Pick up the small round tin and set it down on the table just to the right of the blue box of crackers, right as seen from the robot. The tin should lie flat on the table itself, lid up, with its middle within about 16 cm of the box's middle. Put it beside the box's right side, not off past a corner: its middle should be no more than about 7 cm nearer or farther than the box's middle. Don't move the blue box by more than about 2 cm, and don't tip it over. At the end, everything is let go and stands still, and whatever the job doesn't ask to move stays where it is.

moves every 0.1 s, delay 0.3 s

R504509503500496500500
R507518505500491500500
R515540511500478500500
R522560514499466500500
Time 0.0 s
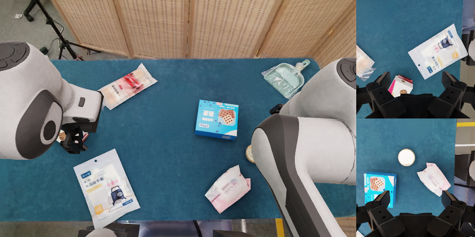C567 R564651294500600500495500400085e556565176 L437653302501600498493498400085e432564186

R525576516499453499500
R525585516498445499500
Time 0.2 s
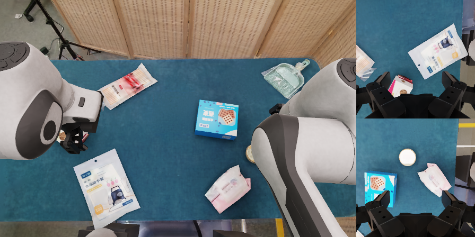C567 R564652295500600501499501400085e556565177 L437653302501600498493498400085e432564186

R521587515498440499500
R519586514497438499500
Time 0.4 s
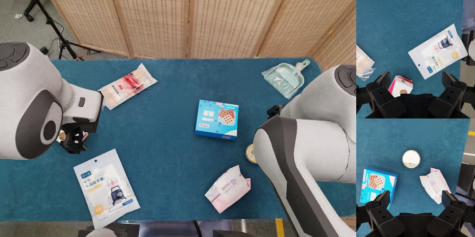C567 R568659298500600502516502401085e558563181 L437653302501600498493498400085e432564186

R516588513498438498500
R515590512498438498500
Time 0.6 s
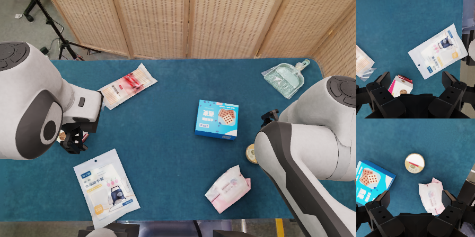C567 R572671300500600503542502409085e561560189 L437653302501600498493498400085e432564186

R512584509498447498500
R509578506498456498500
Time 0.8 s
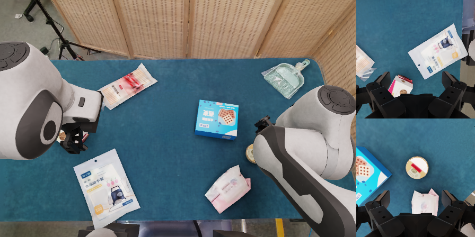C567 R574682302499600502567502426085e564558200 L437653302501600498493498400085e432564186

R506563505498471498500
R504549504498482498500
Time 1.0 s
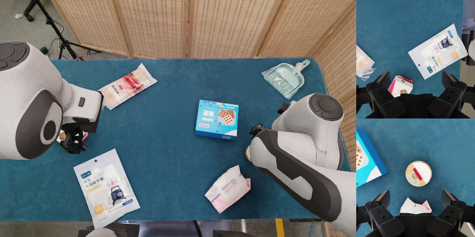C567 R576694304499600502586502449085e565557212 L437653302501600498493498400085e432564186

R503531505499490498500
R502517506499494499500
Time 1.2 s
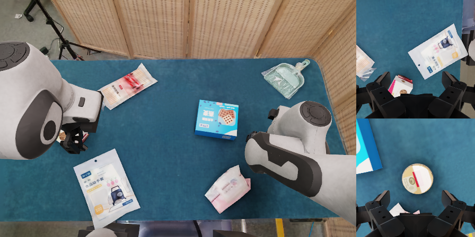C567 R577705305499600502595501468085e564558224 L437653302501600498493498400085e432564186

R501508505500497500500
R500504504
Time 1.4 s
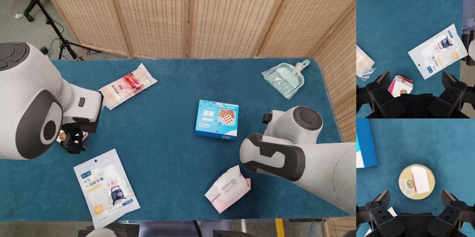C567 R577712304500600501597500477085e563559233 L437653302501600498493498400085e432564186

R499503503
R499503502
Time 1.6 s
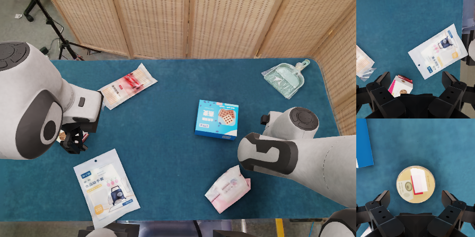C567 R578714305501600500598499479085e562560237 L437653302501600498493498400085e432564186

R499503501
R499503501
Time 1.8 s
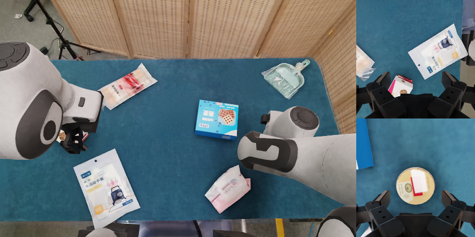C567 R578714305500600500598500479085e562560237 L437653302501600498493498400085e432564186

R499503501
hold
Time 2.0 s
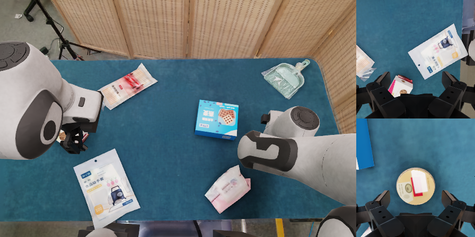C567 R578714306500600500598500480085e562561237 L437653302501600498493498400085e432564186

hold
hold
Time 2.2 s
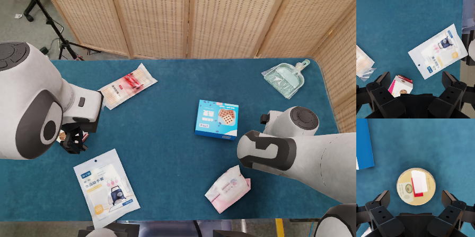C567 R578714306500600500598500480085e562561238 L437653302501600498493498400085e432564186

hold
hold
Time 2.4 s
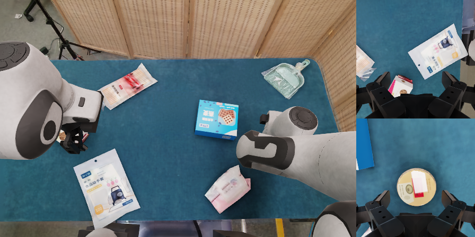C567 R577715306500600500598500480085e561561238 L437653302501600498493498400085e432564186

hold
R501505502
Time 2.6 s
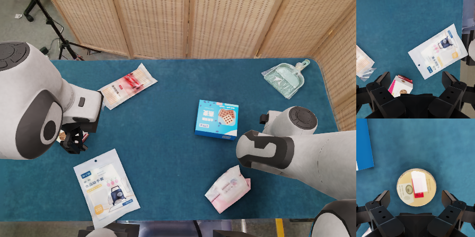C567 R577715306500600500598500480085e561561239 L437653302501600498493498400085e432564186

R502512505
R502518505
R503523504
R504519502
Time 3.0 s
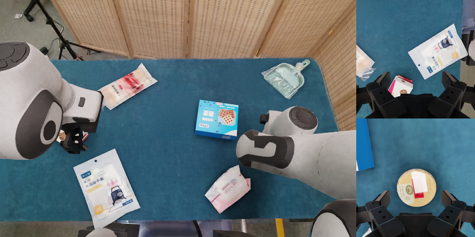C567 R577715306500600500598500480085e561561239 L437653302501600498493498400085e432564186

R505518501
R505515501
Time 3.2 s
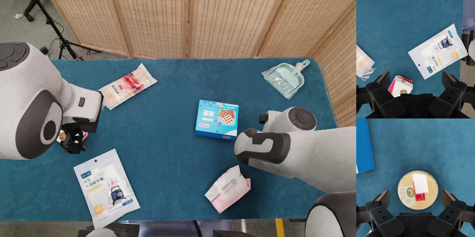C567 R577717307499600501598501480085e560562242 L437653302501600498493498400085e432564186

R504513501
R503511501
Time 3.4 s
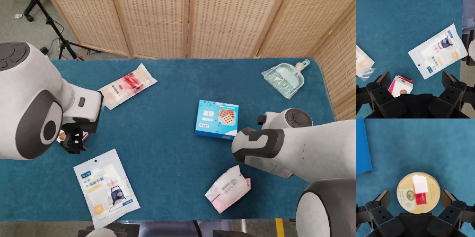C567 R577720307500600501598500480085e559564245 L437653302501600498493498400085e432564186

R503510499
R502509498
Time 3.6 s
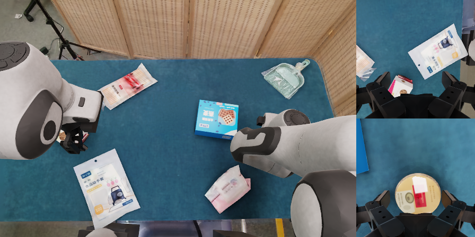C567 R577722307500600500598500480085e559565248 L437653302501600498493498400085e432564186

R502509496
R502507497
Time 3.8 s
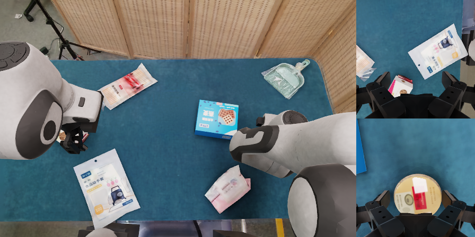C567 R577724307500600500598500480085e559566250 L437653302501600498493498400085e432564186

R503505498
R503503498
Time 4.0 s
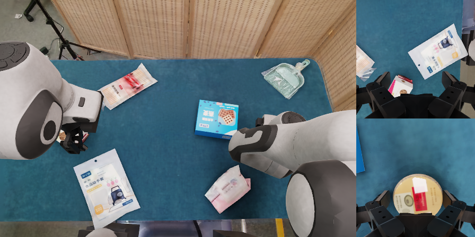C567 R577725307500600500598500480085e559566251 L437653302501600498493498400085e432564186

R503501499
R502500500
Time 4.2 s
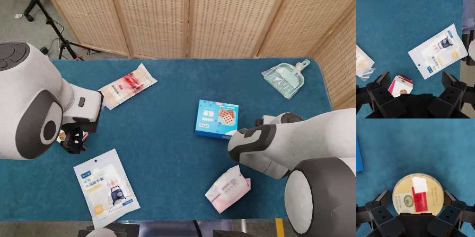C567 R577726306500600500598500480085e559567252 L437653302501600498493498400085e432564186

R502500500
hold
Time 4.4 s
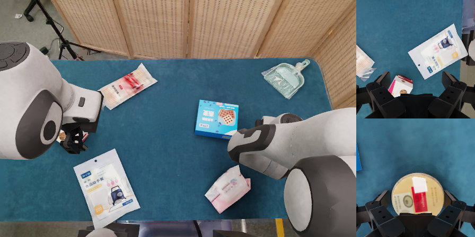C567 R577727306500600500598500480085e559567252 L437653302501600498493498400085e432564186

hold
hold
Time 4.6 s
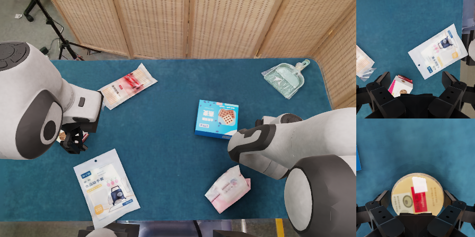C567 R577727306500600500598500480085e559567252 L437653302501600498493498400085e432564186

hold
hold
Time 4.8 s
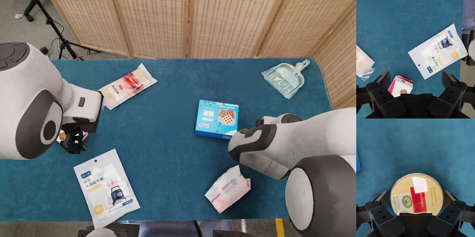C567 R577727306500600500598500480085e560567252 L437653302501600498493498400085e432564186

hold
R500500500500500500460
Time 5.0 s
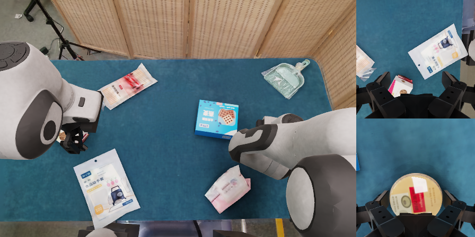C567 R578727306500600500598500480085e560567252 L437653302501600498493498400085e432564186

R500500500500500500460
R500500500500500500460
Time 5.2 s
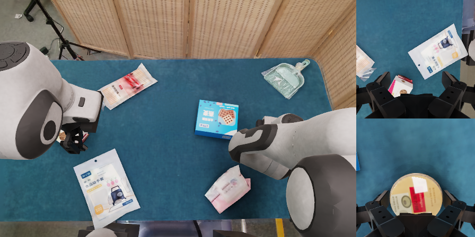C567 R578727306500600500598500480085e560567252 L437653302501600498493498400085e432564186

R500500499500500500460
R500500499500500500460
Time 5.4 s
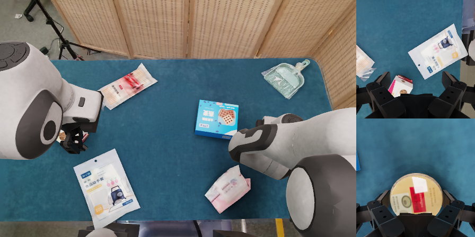C567 R578727306500600500598500480078e560567252 L437653302501600498493498400085e432564186

R500500499500500500460
hold
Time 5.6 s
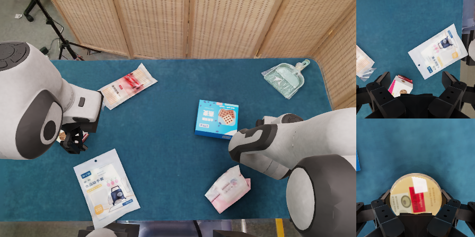C567 R578727306500600500598500480074e560567252 L437653302501600498493498400085e432564186

hold
hold
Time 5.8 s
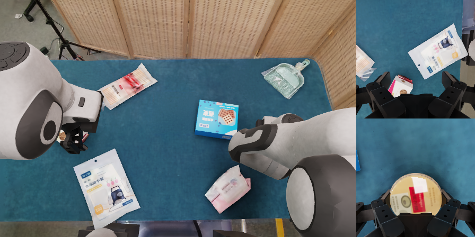C567 R578727306500600500598500480074e560567252 L437653302501600498493498400085e432564186

hold
R500490501500503500490
R500480502500507500490
R499470516500524500490
R495461529500540500490
R492464542500552501490
R490471548499558501490
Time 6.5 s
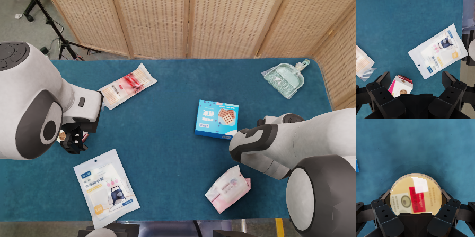C567 R579726307501600501597499476074e560567252 L437653302501600498493498400085e432564186

R492483549499560501490
R495493548498562501490
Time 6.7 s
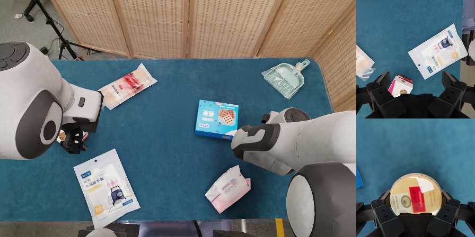C567 R579721311501600501590499457074e559565249 L437653302501600498493498400085e432564186

R497505550497561501490
R498513553497561501490
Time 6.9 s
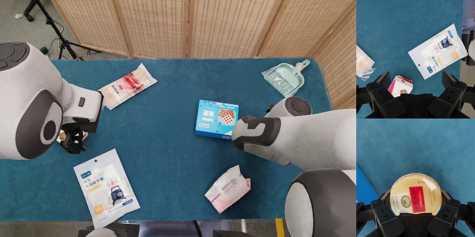C567 R578718316501600502579501439074e558565248 L437653302501600498493498400085e432564186

R498521548496548500490
R498527541496536499490
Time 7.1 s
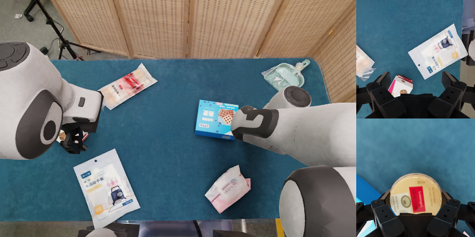C567 R577715324500600503552503414074e556566250 L437653302501600498493498400085e432564186

R499528528497521499490
R499527518497513499490
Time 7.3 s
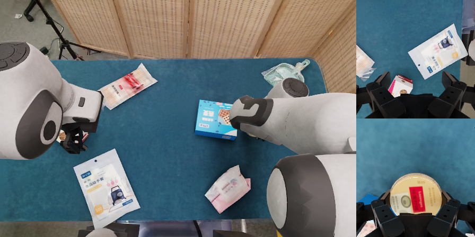C567 R577716331499600503525503403074e554569255 L437653302501600498493498400085e432564186

R498521510498507500490
R498515507499505500490
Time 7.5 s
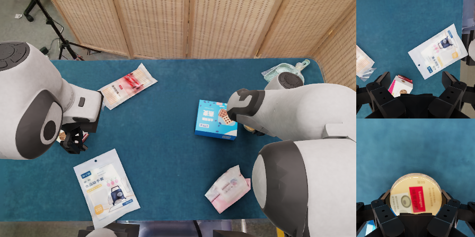C567 R577720336500600502509502400074e551573260 L437653302501600498493498400085e432564186

R499507507500504500490
R500502507500503500490
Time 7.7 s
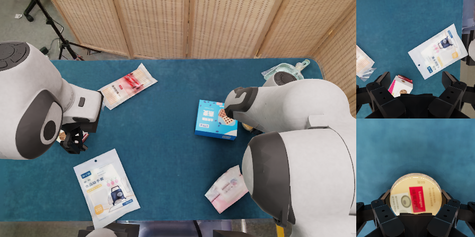C567 R577724338500600500505500400074e550576265 L437653302501600498493498400085e432564186

R500501506500503500490
R499501505
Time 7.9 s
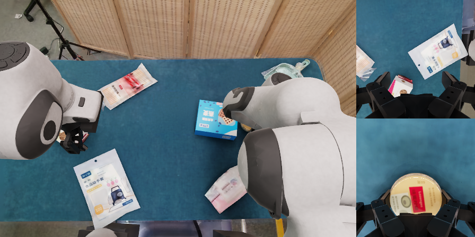C567 R577727338500600499504499400074e549578266 L437653302501600498493498400085e432564186

R499501505
R499501505
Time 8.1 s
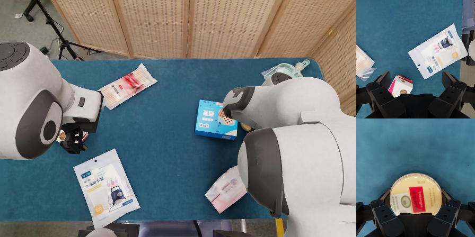C567 R577727338500600500503500400074e549578267 L437653302501600498493498400085e432564186

R499501504
R499501503
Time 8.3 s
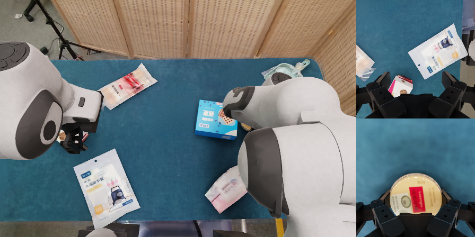C567 R577727339500600500503500400074e549578267 L437653302501600498493498400085e432564186

hold
hold
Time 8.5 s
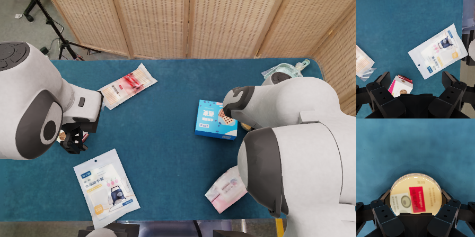C567 R577727339500600500502500400074e549578267 L437653302501600498493498400085e432564186

R499501499
R499501498
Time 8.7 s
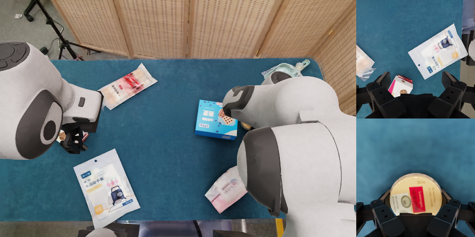C567 R577727340501600500501500400074e549578267 L437653302501600498493498400085e432564186

R499501498
R499501498499500500514
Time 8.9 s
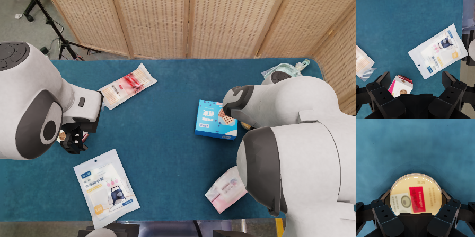C567 R577727340501600500501500400074e549579267 L437653302501600498493498400085e432564186

R499501498499500500511
R499501498499500500511
R499501498500500500506
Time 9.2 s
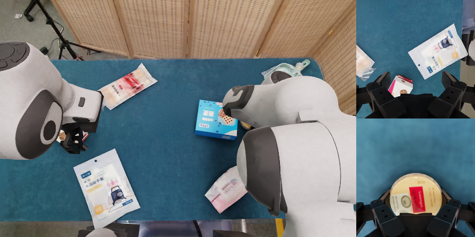C567 R577727340501600500500500400074e549579267 L437653302501600498493498400085e432564186

hold
R500496500
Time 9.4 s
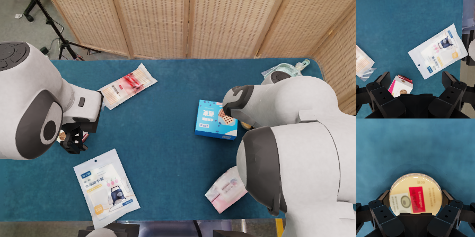C567 R577727340501600500500500400082e549579268 L437653302501600498493498400085e432564186

R500495501
R500496501
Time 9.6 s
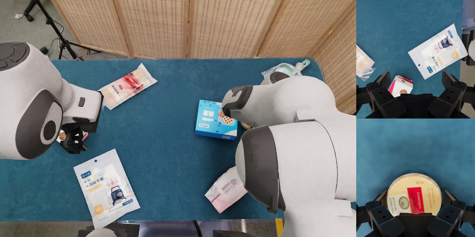C567 R577728339501600499500499400085e549579268 L437653302501600498493498400085e432564186

R500496500
R500496499
R500496499
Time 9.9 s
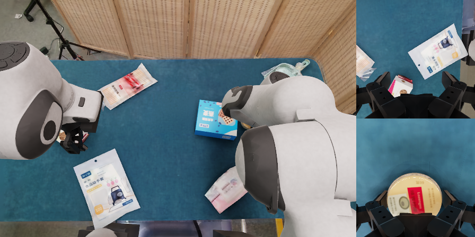C567 R577728340501600499500499400085e549579268 L437653302501600498493498400085e432564186

R500493498
R500489496
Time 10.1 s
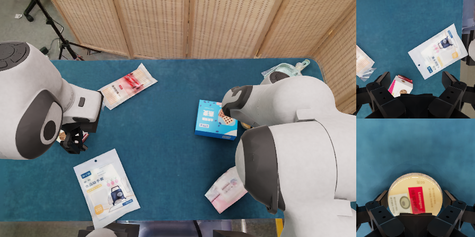C567 R577728340501600499500499400085e549579268 L437653302501600498493498400085e432564186

R500482494
R500475492
